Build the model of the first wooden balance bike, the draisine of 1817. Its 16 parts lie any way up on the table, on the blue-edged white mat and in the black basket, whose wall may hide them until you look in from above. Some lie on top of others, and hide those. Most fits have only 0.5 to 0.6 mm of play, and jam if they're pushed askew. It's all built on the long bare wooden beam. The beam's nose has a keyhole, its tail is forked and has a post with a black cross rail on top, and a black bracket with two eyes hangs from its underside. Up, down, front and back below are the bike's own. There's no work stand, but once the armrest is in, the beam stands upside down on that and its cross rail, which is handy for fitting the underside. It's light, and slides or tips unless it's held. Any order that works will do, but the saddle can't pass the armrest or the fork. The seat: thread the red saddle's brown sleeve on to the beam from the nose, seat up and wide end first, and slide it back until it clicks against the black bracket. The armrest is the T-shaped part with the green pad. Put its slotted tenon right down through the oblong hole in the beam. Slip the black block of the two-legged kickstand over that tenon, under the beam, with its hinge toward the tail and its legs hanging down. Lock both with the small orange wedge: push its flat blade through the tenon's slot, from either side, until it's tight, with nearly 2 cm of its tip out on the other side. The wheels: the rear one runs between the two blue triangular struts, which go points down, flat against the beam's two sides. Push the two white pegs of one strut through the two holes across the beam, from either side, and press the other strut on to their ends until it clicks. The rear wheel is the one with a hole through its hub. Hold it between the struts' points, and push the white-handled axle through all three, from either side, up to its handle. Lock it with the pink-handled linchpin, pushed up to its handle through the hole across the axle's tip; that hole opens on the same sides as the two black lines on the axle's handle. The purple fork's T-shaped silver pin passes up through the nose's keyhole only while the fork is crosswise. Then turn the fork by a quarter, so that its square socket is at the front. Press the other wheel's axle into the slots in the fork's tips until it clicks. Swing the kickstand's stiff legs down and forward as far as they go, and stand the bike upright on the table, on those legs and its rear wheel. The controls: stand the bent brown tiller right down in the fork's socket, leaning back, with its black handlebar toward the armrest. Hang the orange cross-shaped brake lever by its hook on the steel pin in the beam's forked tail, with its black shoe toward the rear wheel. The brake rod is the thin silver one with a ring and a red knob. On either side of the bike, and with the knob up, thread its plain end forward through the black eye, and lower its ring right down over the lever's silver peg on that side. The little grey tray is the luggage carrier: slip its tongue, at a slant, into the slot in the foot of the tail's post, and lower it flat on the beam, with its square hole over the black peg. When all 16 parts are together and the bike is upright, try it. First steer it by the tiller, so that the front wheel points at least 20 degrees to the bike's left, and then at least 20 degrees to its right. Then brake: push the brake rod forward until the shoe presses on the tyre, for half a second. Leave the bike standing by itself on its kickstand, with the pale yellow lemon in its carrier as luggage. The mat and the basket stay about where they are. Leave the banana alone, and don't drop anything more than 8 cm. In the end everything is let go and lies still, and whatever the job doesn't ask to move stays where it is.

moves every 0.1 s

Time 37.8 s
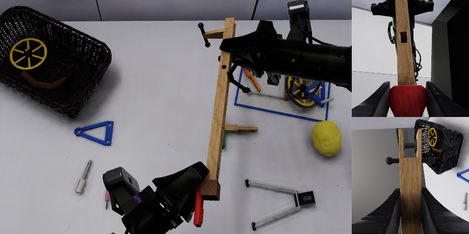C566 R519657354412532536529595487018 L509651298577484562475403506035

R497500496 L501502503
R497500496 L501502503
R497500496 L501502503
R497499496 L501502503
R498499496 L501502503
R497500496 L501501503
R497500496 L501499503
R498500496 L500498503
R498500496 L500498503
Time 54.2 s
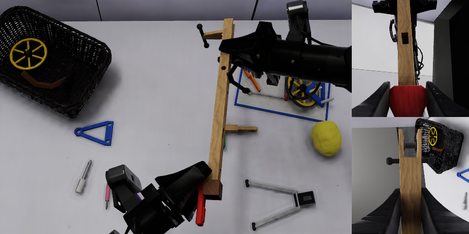C566 R518657354412531535529595488018 L510652298579485560476403507035

R499500498 L500496501
R499500497 L501498501
R498500497 L503500500
R498500497 L502503500
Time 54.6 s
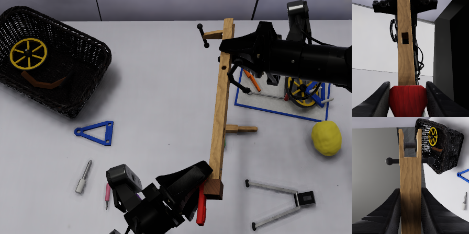C566 R519657354412531536529595488018 L511652298578485560476403507035

R498500497 L501505500
R498500497 L498505500
R498500497 L495505500
R498500497 L494503500
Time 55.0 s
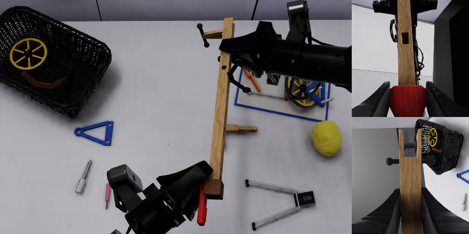C566 R519657354412531536529595488018 L511652298578485560476403507035

R498500497 L494500500
R499500497 L496498500
R499500497 L498496500
R500500497 L499499500
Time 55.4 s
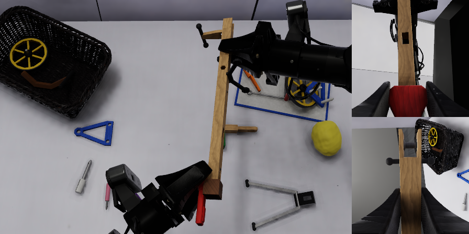C566 R518657354412531536529595488018 L510652298579485560476403507035

R500500497 L499501500
R500500498
R500500498
R500500498
R500500498
R500500498
R500500498
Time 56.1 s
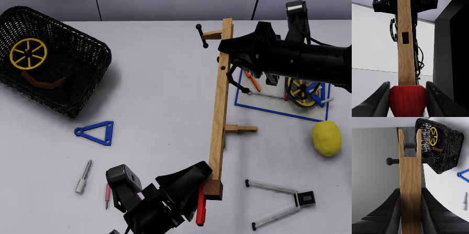C566 R518657353412531535529595488018 L510652298579485560476403507035

hold
L499501501
L499501501
L498501502
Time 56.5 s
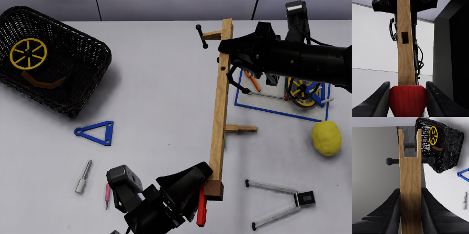C566 R518657353412531535529595488018 L510652298579485560476403507035

L498501502
L498501502
L498501502
L498501502
L498501501500501501490
L498501502502499501490
L498501503503497500490
L498501503501495501490
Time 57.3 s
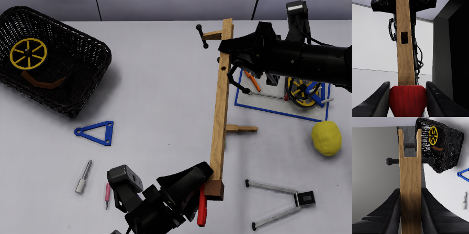C566 R518657353412531535529595488018 L511652298578484560476403505035

L497501503499494501490
L497501505497496501490
L496502507495497501490
L497503508495500501490
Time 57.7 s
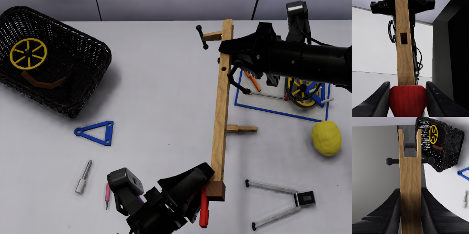C566 R518657353411531534528595487018 L511651297577484562476403506035

L497503508496503501490
L497504509498503500490
R498500500 L497504508501503500490
R496500498 L497504507502500500490
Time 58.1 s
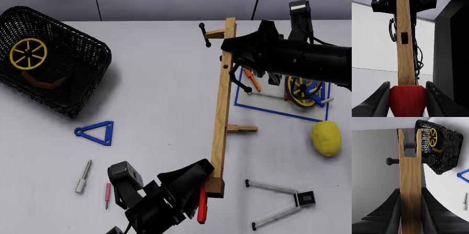C566 R519657354412531536528595487018 L511651299580485559476403507035

R496500497 L497503506503497500490
R495500496 L497502506501494500490
R495500496 L497502507500493501490
R495500496 L497502508498496501490
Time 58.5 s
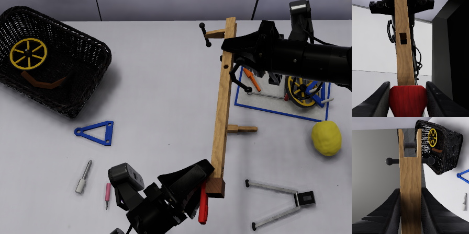C566 R519657354412531536528595487018 L511652299578483560475403505035

R495500497 L497503510497499501490
R495500497 L497503510497499501490
R495500496 L497503509497499501490
R494500495 L497503508497498501490
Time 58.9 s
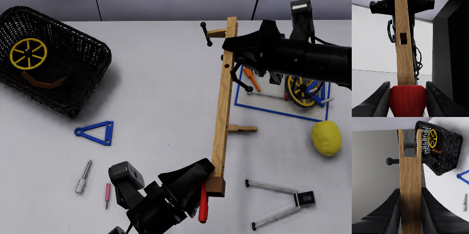C566 R520657354412531537528595487018 L511652299579483560476403505035

R494500496 L496503508497498501490
R494500496 L496503508498498501490
R494500495 L496503508498498501490
R494500495 L496503508498498501490
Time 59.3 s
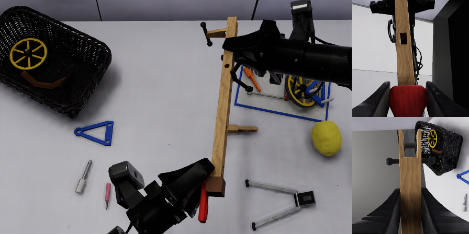C566 R520657354412531537528595487018 L511652299579484559476403505035

R493500495 L496503508498498501490
R493500495 L496503508498498501490
R493500495 L496503508498498501490
R493500495 L496503508498497501490
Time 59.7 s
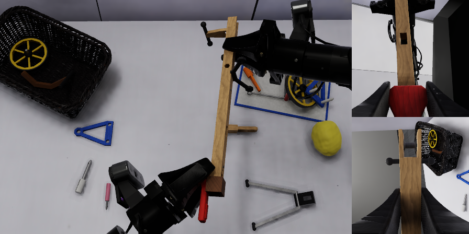C566 R520657354412531537528595487018 L511652299579484559476403505035

R493500495 L496503508498497501490
R493500495 L496503507498498501490
R493500495 L496501507498498501490
R493500495 L496500508498497501490
R493500495 L496499508498497501490
R493500495 L497498508498497501490
R493500495 L498501507498498501490
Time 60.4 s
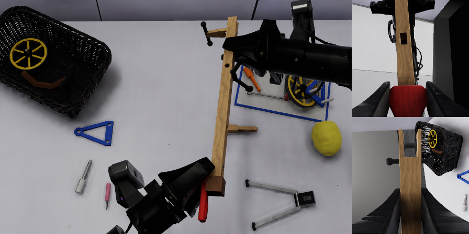C566 R520657354412531537528595487018 L511651299579484559476403506035

R493500495 L500503507
R493500495 L499506507
R493500495 L499508506
R493500495 L496507507
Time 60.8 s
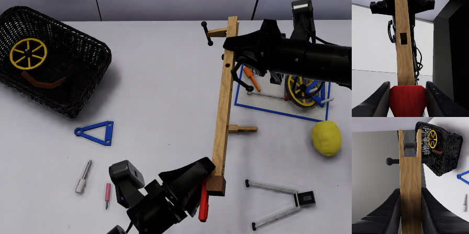C566 R520657355412531537528595487018 L511651299579484560476403505035

R493500495 L493507507
R492500494 L492505507498498500490
R492500494 L492503507498498500490
R493500494 L493500507498497501490
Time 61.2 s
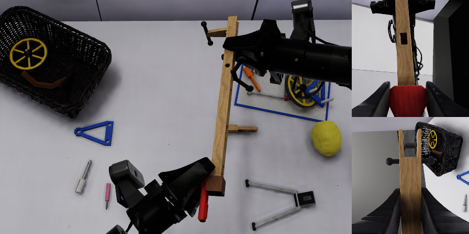C566 R520657355412531537528595487018 L511652299579484559476403506035

R493500494 L495498507498497501490
R493500495 L496501507498497501490
R493500495 L497504507498497500490
R494500495 L497504507
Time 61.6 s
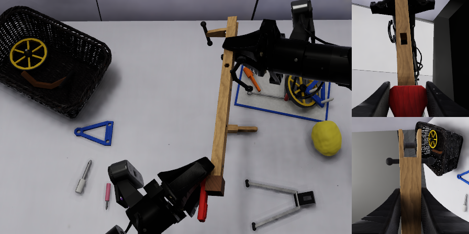C566 R520657355412531537528595487018 L511651299579484560476403506035

R494500495 L497504507
R493500495 L497504507
R493500495 L497503507
R493500494 L497503507
R493500494 L497504507
R493501495 L497504507
R493500495 L497503507
R493500494 L497503507
R493501494 L497503507
R493500494 L497503507
R493500494 L497503507
R493500495 L497503507
R493501494 L497503504499499500490
R493500494 L498502501
R493500494 L498502498
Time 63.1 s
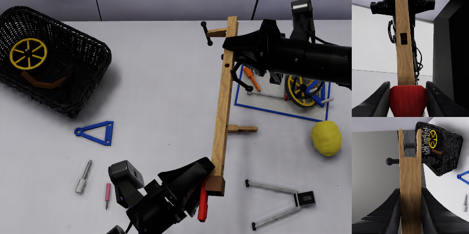C566 R520657354412531537528595487018 L511651299579484560476403506035

R493500494 L498502498
R494501495 L496502498
R495501497 L495503498
R495500497 L495503498
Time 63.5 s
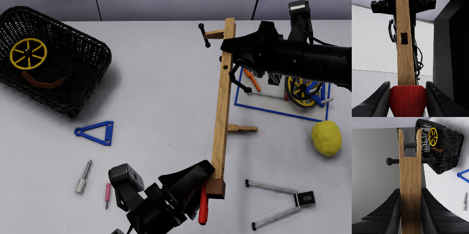C566 R519657354412531536528595488018 L511652298578484560476403506035

R496500498 L496502499
R498500499 L496502500
L497502500
L497502500
L497502500
L497502501
L497502501
L497502501
L497502501
L497502501
L497502501
L497501501
L496502501498499501490
L496503502498498503490
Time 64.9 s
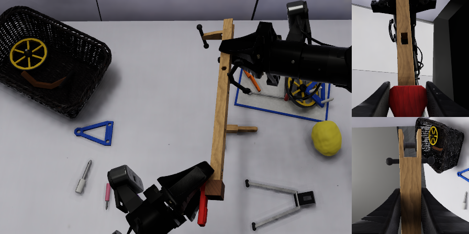C566 R518657353412531535528595488018 L511652298578484560476403506035

L496503505498498503490
L495505508499498503490
L496505511499498503490
L496505514499498502490
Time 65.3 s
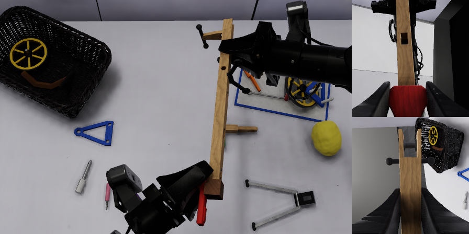C566 R518657354412531535528595487018 L510651298578485560476403506035

L496505515499498502490
R499500498 L497505517499498502490
R497499497 L497506515499497502490
R496500496 L498506516499497502490
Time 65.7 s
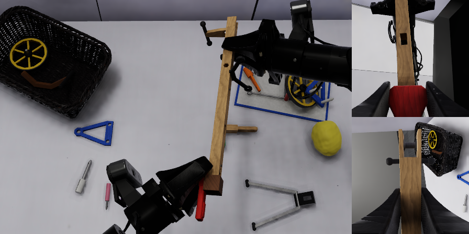C566 R520658355413531538528595486018 L510651300579484559476403506035

R495499494 L498505518499497502490
R494499494500497500490 L497503517499497502490
R493500492500496500490 L497502514499496502490
R491500491501495500490 L497503513498496502490
